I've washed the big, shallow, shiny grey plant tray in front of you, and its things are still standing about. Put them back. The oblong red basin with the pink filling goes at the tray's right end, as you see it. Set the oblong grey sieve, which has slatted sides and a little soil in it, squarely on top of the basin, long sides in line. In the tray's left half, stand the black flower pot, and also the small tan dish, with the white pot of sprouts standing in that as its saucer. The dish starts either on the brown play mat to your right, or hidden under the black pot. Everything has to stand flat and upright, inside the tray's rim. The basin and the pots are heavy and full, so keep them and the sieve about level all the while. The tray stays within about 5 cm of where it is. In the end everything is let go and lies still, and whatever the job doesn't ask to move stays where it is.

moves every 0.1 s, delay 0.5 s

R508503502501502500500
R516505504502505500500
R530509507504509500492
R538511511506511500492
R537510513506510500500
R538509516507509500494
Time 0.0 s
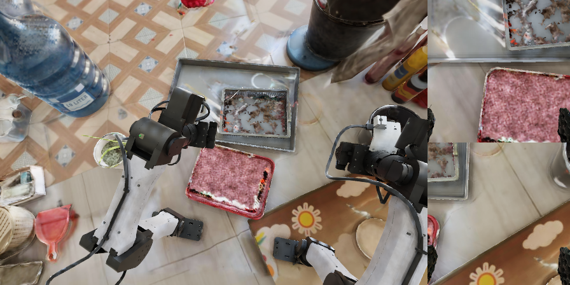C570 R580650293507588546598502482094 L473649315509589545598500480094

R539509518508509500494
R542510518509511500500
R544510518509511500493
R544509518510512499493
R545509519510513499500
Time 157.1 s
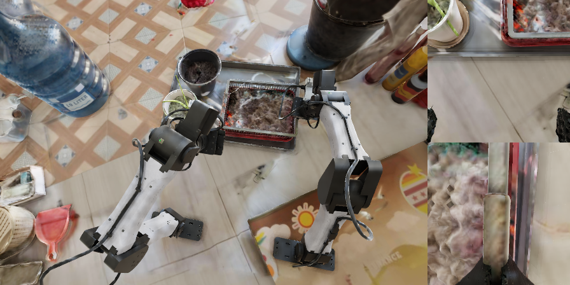C570 R560701352483591537596524485006 L477659313507590544598502481091

R498520500497498500494
R498520500497498500494
R498519500497499500494
R499518501497499500534
R499517501497499500534
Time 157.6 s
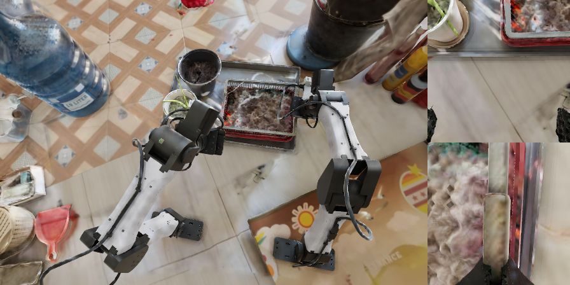C570 R559701353483591538596524486006 L477659313507590544598502481091

R499517500497499500524
R500517499496499499500
R500517498496499499500
R500513498497499499500
R501506498
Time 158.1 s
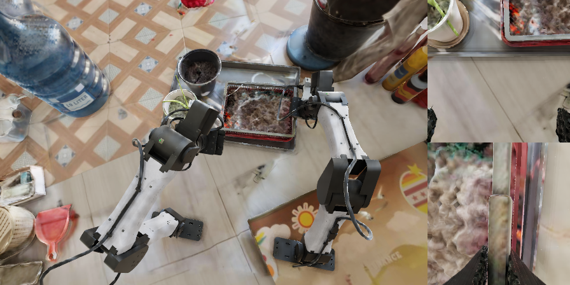C570 R559702353482590539596525487038 L477659313507590544598502481091

hold
hold
hold
hold
hold
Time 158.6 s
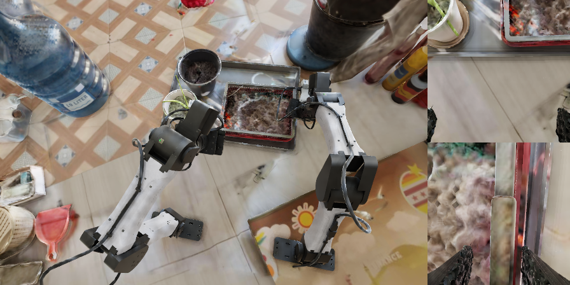C570 R558706353481591536596525486040 L477659313507590544598502481091

hold
R501498500
R501498500
hold
R501498501
R501498501
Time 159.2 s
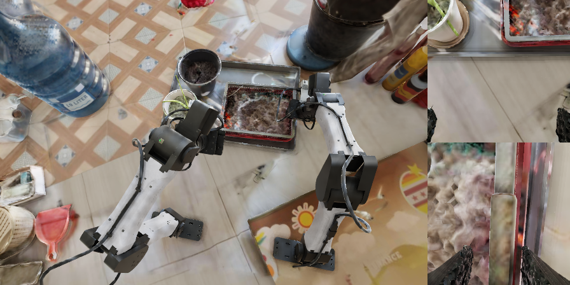C570 R558707353481592535596525487040 L477659313507590544598502481091

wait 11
R502491500
R503483500
R505470498
R505460494
R503453480
R503447466
R502442452498501500522
R501440445499501500522
R500448439498501500526
R499459436495501501515
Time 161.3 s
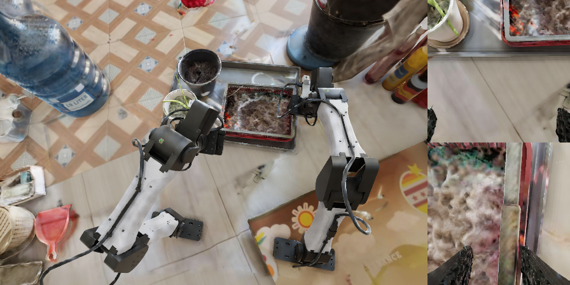C570 R558699354481591537596524488040 L477659313507590544598502481091

R500468439493501501520
R500472442493501501513
R500479451494501501512
R500485459494501501505
R501495471494501501500
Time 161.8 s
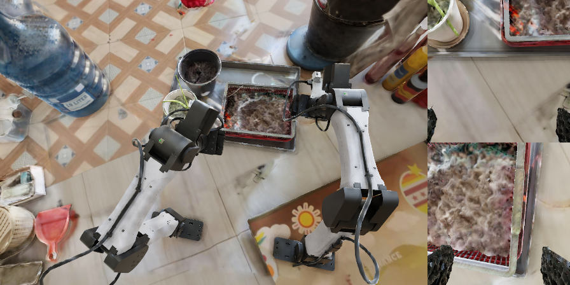C570 R557675338482590541596524489076 L477659313507590544598502481091

R502502480494501501500
R502503485495501501500
R502503487496501500500
R502502488497501500500
R502502489497500500500
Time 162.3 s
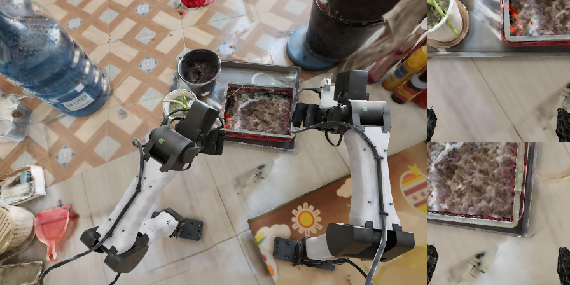C570 R557665325482590539596524489093 L477659313507590544598502481091

R502501490
R502499493
R500499496
hold
hold
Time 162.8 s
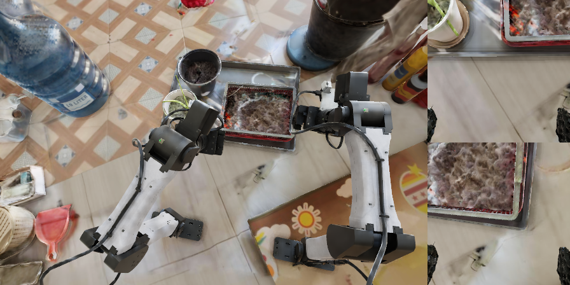C570 R557666323482591536596524488093 L477659313507590544598502481091

hold
hold
hold
hold
hold
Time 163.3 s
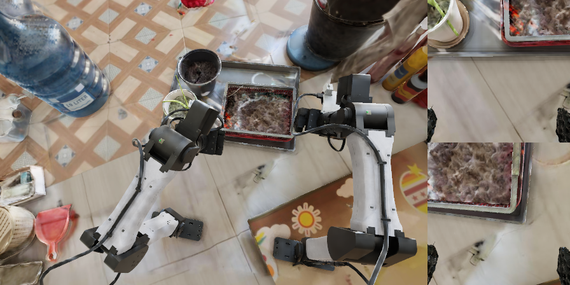C570 R557666321482592536596524487093 L477659313507590544598502481091

hold
hold
hold
hold
hold
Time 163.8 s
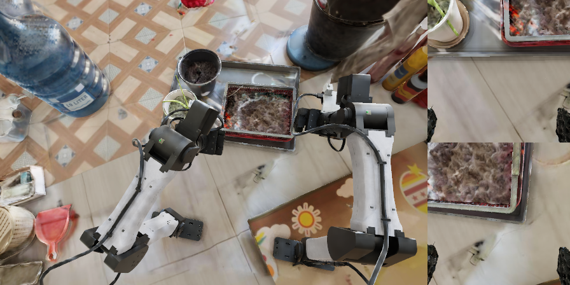C570 R557666321482592536596524487093 L477659313507590544598502481091

hold
hold
hold
hold
hold
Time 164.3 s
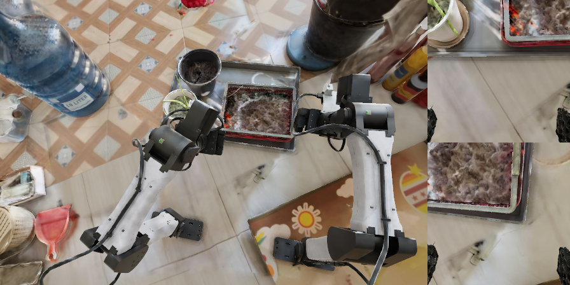C570 R557666321482592536596524487093 L477659313507590544598502481091

done
